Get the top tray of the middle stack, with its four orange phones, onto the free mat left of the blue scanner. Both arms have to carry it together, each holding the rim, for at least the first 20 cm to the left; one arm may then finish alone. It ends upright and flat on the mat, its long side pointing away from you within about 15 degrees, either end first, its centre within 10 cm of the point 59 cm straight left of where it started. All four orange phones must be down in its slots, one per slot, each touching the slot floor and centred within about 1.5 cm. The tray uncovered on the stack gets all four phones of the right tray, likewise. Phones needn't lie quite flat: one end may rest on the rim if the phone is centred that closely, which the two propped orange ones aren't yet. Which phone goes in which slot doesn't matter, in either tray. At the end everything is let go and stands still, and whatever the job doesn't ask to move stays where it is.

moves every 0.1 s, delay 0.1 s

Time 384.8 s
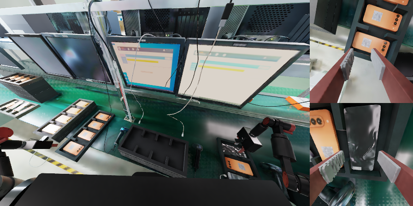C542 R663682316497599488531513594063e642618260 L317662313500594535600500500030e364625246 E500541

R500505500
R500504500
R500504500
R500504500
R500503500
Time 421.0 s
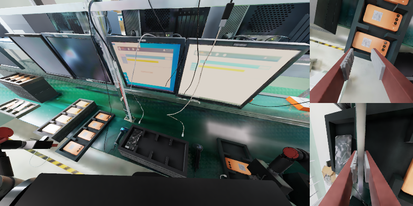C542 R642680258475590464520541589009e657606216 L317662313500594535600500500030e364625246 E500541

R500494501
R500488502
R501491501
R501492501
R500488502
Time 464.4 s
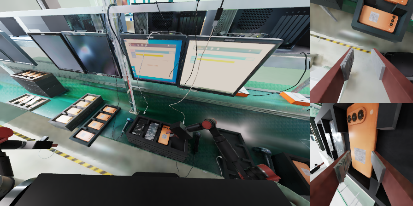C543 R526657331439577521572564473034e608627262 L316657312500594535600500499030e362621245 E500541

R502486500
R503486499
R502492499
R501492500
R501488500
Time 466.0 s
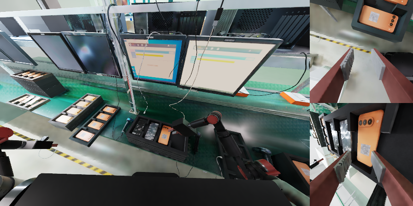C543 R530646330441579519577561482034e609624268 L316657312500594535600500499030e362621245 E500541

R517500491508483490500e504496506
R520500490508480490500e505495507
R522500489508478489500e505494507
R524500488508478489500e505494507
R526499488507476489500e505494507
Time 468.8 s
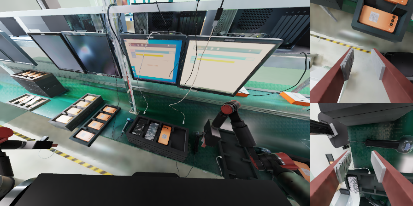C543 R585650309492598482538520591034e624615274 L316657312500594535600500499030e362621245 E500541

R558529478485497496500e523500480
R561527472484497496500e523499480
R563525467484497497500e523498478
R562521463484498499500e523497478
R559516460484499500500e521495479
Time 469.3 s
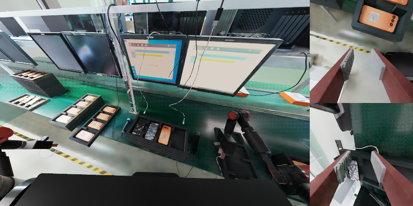C543 R617665294499589455532543584034e635614263 L316657312500594535600500499030e362621245 E500541

R555512458485499500500e520495480
R549508459486499501500e517494482
R541504463488500502500e515494485
R532501469490501502500e512495487
R523499476493501501500e508496491
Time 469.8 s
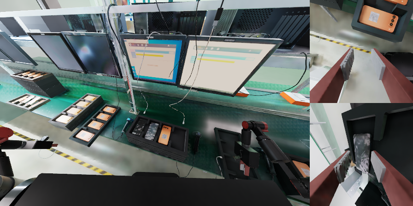C543 R642671272497574433529564571034e644612253 L316657312500594535600500499030e362621245 E500541

R513499486496500500500e505498494
R505500495e502499498
hold
hold
hold
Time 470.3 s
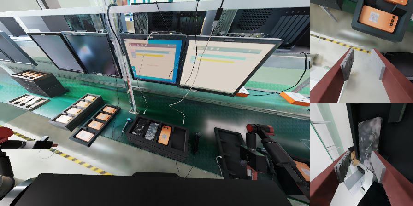C543 R647670266496571429529569567034e646611250 L316657312500594535600500499030e362621245 E500541

hold
R501503500500500500511
R501505499500500500511
R500505499
R500505499
R501505499
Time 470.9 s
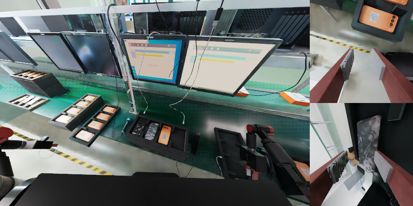C543 R648672266496571429529568567045e646611250 L316657312500594535600500499030e362621245 E500541

R501504499
R501503499
R500503499
R500504500
R501504500
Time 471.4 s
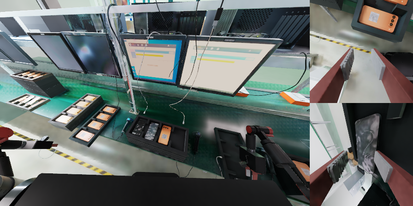C543 R648674266496571429529569567045e646611250 L316657312500594535600500499030e362621245 E500541

R501503499
R500503499
R500503499
R500504500
R501504500
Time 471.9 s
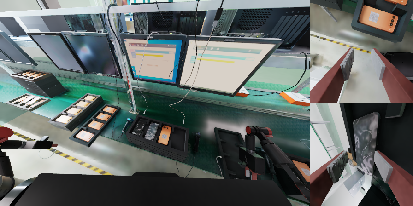C543 R649676265496571429529569567045e646612250 L316657312500594535600500499030e362621245 E500541

R500502499
R500501499
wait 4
R500506500500499500500
R499512500500498500500
R499512499
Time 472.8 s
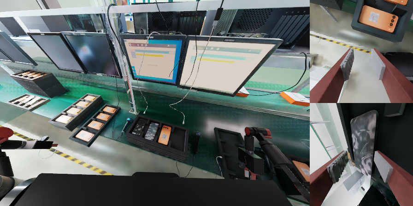C543 R649679265497571429528568567045e645612250 L316657312500594535600500499030e362621245 E500541

R499511498500498500500
R499512498
R500509497
R500506496
R499503494
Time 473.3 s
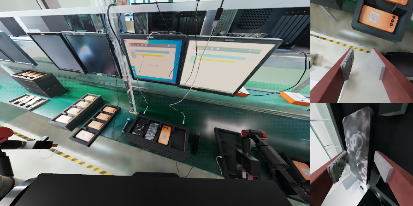C543 R648684264499571429527568568045e644614249 L316657312500594535600500499030e362621245 E500541

R499501492
R499500491
R499499491
R498494494
R498490496
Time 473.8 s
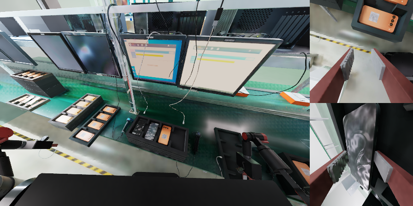C543 R647685260499571429526568568045e644614245 L316657312500594535600500499030e362621245 E500541

R498488497
R497487497501500500500
R497488495504499500500
R497489494506499499500
R498490492509498498500
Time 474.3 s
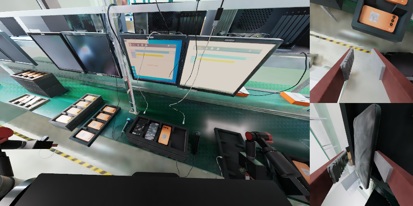C543 R646679258500574432527565571045e647613239 L316657312500594535600500499030e362621245 E500541

R498491490512497498500
R498494489514497498500
R498497488515497498500
R499499490511498498460
R500500493507499499460
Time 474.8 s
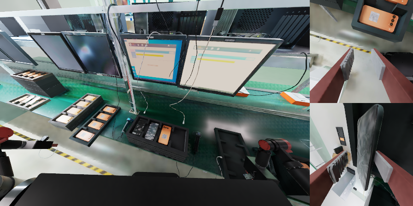C543 R644675254506588452526545586040e653607222 L316657313500594535600500499030e362621245 E500541

R500500497504499500464
R501500498501500500476
R500500499500500500488
R500500501500499500491
R500500501500499500491
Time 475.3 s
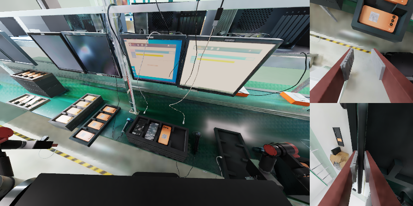C543 R644675252507590456527541587009e654604217 L316657312500594535600500499030e362621245 E500541

R500500500500499500491
hold
hold
R501494502
R501489502
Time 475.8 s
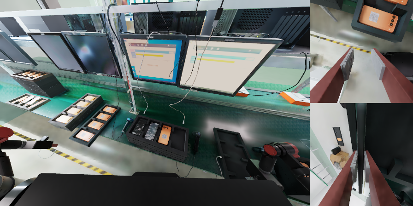C543 R644675252507589456525541588009e654604217 L316657312500594535600500499030e362621245 E500541

R500492501
R500491501
R500487502
R500486502
R500486502
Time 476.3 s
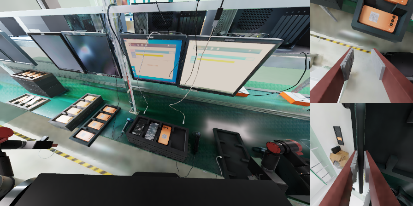C543 R644669253508590456524541588009e655603218 L316657312500594535600500499030e362621245 E500541

R500489501
R500492500
R500493500
R500496500
hold
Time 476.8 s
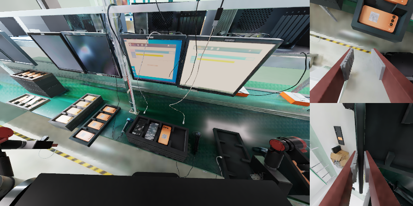C543 R644665254508590456524541588009e656602219 L316657312500594535600500499030e362621245 E500541

hold
hold
hold
hold
R498500502500501500492e500501501
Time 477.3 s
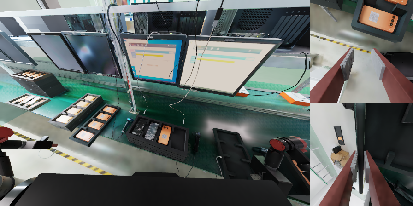C543 R644664253508589456525541588009e656602219 L316657312500594535600500499030e362621245 E500541

R492499506502504501492e499502503
R485497512504507502492e497504504
R479496517505510503492e496506508
R472494522506513504492e495508510
R468491526507515506492e493509512
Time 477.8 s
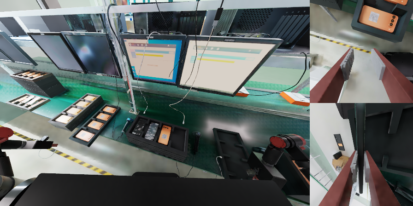C543 R637663260499592461536536586009e655604222 L316657312500594535600500499030e362621245 E500541

R464487528507517507492e493509514
R462484529506518507492e492509516
R461480530506518508492e491510518
R460476529505518509492e491509518
R461474527503517510492e491508519
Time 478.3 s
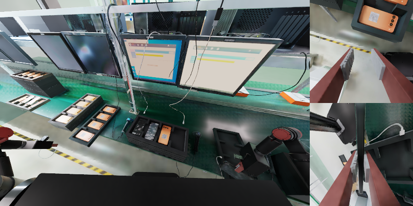C543 R618654275476594477560533573009e651609230 L316657312500594535600500499030e362621245 E500541

R463472524502516511492e491507519
R466471521501514510492e491506518
R469471518500513509492e491505518
R473472515500511509492e492504516
R478475511499509508492e493503513
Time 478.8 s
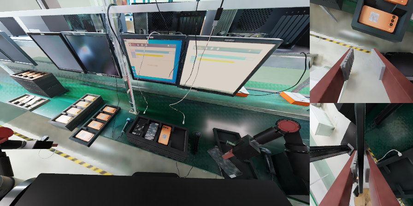C543 R599639287455588489572544554009e647612240 L316657312500594535600500499030e362621245 E500541

R482480508499507507492e494502511
R487485506500505505492e496502508
R493491503499503503492e498501505
R497497501e499500502
hold
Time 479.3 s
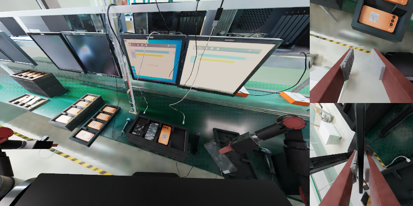C543 R592630291446584493572551546009e644613245 L316657312500594535600500499030e362621245 E500541

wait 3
R497501503500502500492e499501500
R487504512499507502492e496503501
R475508522497513504492e492506503
R465510529495518506492e489509504
R458511535495521508492e486510504
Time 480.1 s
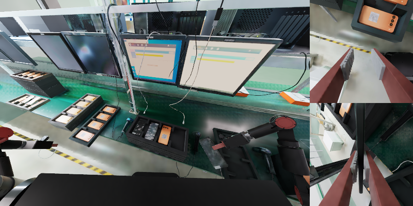C543 R585633298441581499576556533009e642615246 L316657312500594535600500499030e362621245 E500541

R454512538494523509492e484511504
R452511538493523510492e483511504
R454509535493522510492e483510504
R458507530493520510492e484509503
R464506525494516509492e486508502
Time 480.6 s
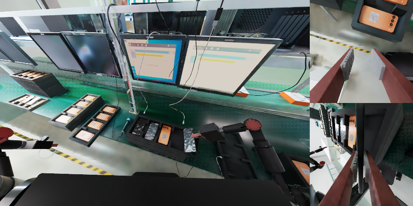C543 R561639318431570518570571492009e634621248 L316657312500594535600500499030e362621245 E500541

R473504518496512507492e490505502
R484501510498507504492e494503501
R494500504e497501501
hold
hold
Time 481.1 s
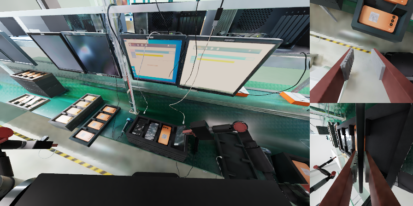C543 R551640325428565525561576478009e630623249 L316657312500594535600500499030e362621245 E500541

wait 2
R499506500
R498512500
R498514500
R499514500
R499513500
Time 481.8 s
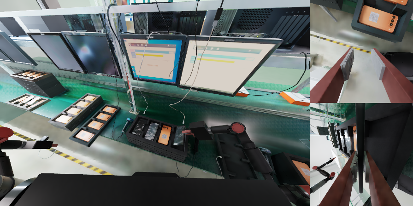C543 R550644326428565526561576478009e629624248 L316657312500594535600500499030e362621245 E500541

R497513501
R496513502
R496513501
R496510501
R496508501
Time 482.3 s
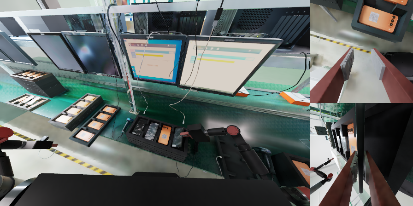C543 R549652327428565525561576478009e627625246 L316657312500594535600500499030e362621245 E500541

R496507501
R497504501500500500514
R498501501
R498499501500500500510
R497497500
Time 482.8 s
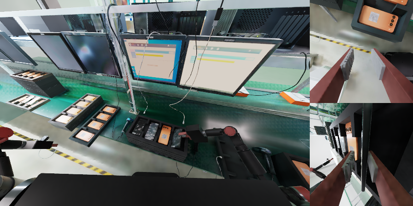C543 R547654327428565525561576478022e626626246 L316657312500594535600500499030e362621245 E500541

R500500500499500496510
R503505499497500493510
R505505498497500492506
R507504498498499492500
R508499499499499495500
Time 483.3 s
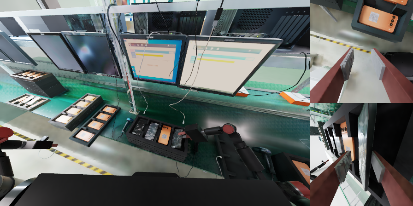C543 R548655327435572523568569475034e626625250 L316657312500594535600500499030e362621245 E500541

R508494498
R507491498500500499500
R507489498
R507489498500500498500
R506491498
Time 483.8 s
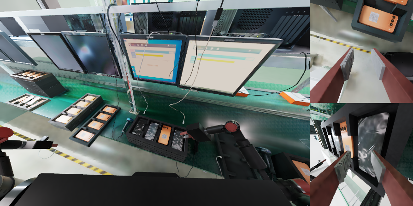C543 R551651325437575521570566474034e628623252 L316657312500594535600500499030e362621245 E500541

R505490499
R506489498499500498500
R505491499
R502496500
hold
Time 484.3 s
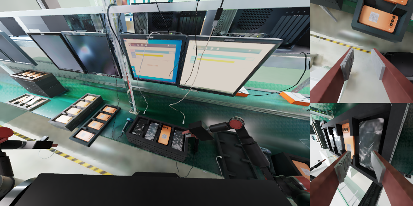C543 R554646324439577521572564474034e629622255 L316657312500594535600500499030e362621245 E500541

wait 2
R501495497
R502490494
R502488494
R502488494
R502488493
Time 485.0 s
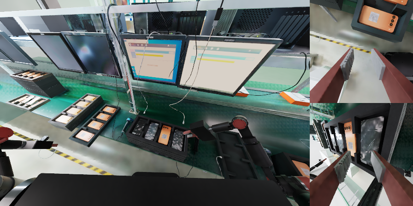C543 R554642322439577521572564474034e631621255 L316657312500594535600500499030e362621245 E500541

R503488493
R503489493
R502489494
R502488494
R502488493
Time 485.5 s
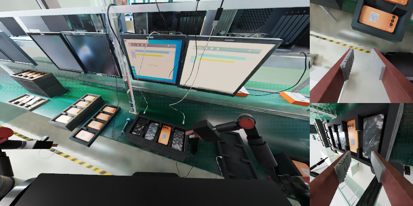C543 R555636318439577521572564474034e632620256 L316657312500594535600500499030e362621245 E500541

R502488493
R501492496
R501495498
R501497499
hold
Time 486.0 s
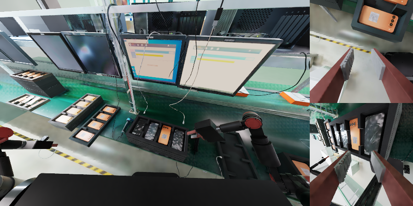C543 R556631316439577521572564474034e633618257 L316657312500594535600500499030e362621245 E500541

hold
hold
hold
hold
hold
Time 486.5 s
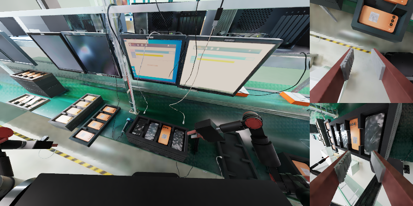C543 R556631316439577521572564474034e633618257 L316657312500594535600500499030e362621245 E500541

hold
hold
hold
hold
hold
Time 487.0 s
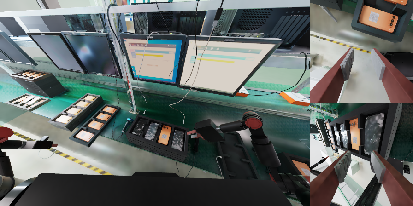C543 R556631316439577521572564474034e633618257 L316657312500594535600500499030e362621245 E500541

hold
hold
hold
hold
hold
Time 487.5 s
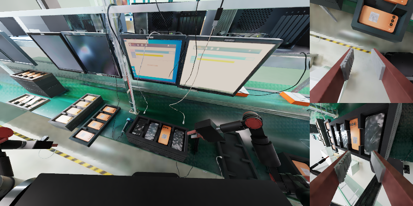C543 R556631316439577521572564474034e633618257 L316657312500594535600500499030e362621245 E500541

done
